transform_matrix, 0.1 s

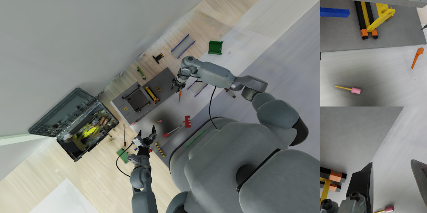R 359 -132 92, -13 39 -91, -91 -40 -4, 35. L 296 169 265, 53 -57 -63, -28 -82 51, 101. Camera 294 68 1283, 4 -4 -100, -68 -74 0
right matrix: 0.385 -0.914 -0.129 0.359 -0.829 -0.404 0.386 -0.132 -0.405 -0.041 -0.913 0.092; gripper: 0.035
left matrix: 0.799 -0.283 0.531 0.296 0.091 -0.815 -0.572 0.169 0.595 0.505 -0.625 0.265; gripper: 0.101

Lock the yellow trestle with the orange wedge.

right matrix: 0.463 -0.878 -0.124 0.353 -0.821 -0.477 0.314 -0.146 -0.335 -0.044 -0.941 0.096; gripper: 0.036
left matrix: 0.798 -0.284 0.531 0.296 0.091 -0.815 -0.572 0.169 0.595 0.505 -0.625 0.265
